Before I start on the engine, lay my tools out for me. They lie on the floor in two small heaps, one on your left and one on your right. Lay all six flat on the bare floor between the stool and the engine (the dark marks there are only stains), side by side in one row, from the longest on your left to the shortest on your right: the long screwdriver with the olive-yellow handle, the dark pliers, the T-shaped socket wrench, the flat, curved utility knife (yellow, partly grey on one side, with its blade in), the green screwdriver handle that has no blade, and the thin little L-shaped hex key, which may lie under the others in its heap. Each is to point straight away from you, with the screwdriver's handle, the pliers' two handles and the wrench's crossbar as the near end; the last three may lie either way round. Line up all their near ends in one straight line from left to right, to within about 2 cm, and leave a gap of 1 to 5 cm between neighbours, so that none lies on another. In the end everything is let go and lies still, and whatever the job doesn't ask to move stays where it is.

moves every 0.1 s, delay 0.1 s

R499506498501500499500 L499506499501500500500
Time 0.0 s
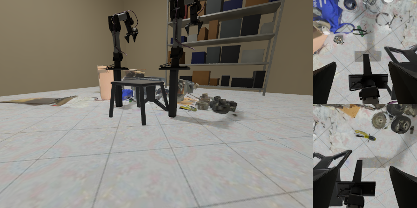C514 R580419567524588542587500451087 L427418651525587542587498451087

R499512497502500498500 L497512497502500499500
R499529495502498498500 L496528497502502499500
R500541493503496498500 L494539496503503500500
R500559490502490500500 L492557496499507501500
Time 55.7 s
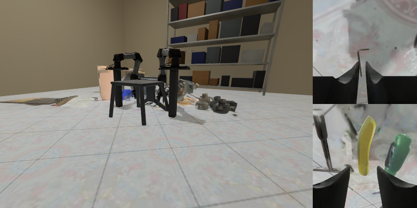C514 R512579590508598518590501457046 L435579647504596528597503478010

R541435484516503507516 L561457467502503493491
R551440480519504510513 L570468466504502490491
R556447472518503510519 L576478466504500489491
R557453467518502510512 L581481469504499487491
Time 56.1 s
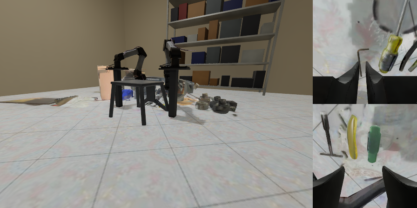C514 R527559583502593537586517452065 L451568632511596526595498468010

R555455468519500511512 L581482466504498487491
R554455469520499511506 L584482466503498486491
R546457471520497510500 L580486463503498487491
R539459476520495509500 L574490461502498489491
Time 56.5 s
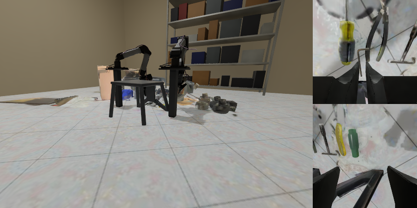C514 R549547569499586552576535445080 L472567616521595525592489462010

R535463488519492504500 L572492460501498490491
R536465498518491499500 L570494459501498490491
R529471505515490495500 L571494459501499489491
R523476506512491494500 L568495457501499490491
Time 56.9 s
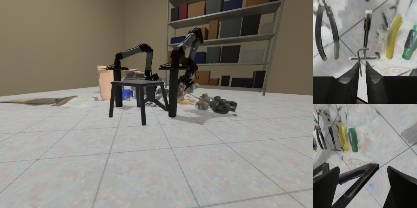C514 R560538560492579560569548446080 L495566601532592523589480458010

R513485506509492495500 L567496457501500491491
R505492503506495498500 L569495457501500490491
R503494504504496498500 L570499457501500491491
R504494505504498498500 L569504457501500492491
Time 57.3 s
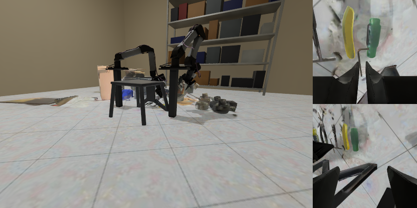C514 R561535559488577563572550452080 L516566585541589521585472455010

R506494506504499498500 L557519465501499494491
R506494506504499498500 L545531473501498496491
R506494506504499498500 L524539487502497498491
R506494506504499498500 L511539496502497499491
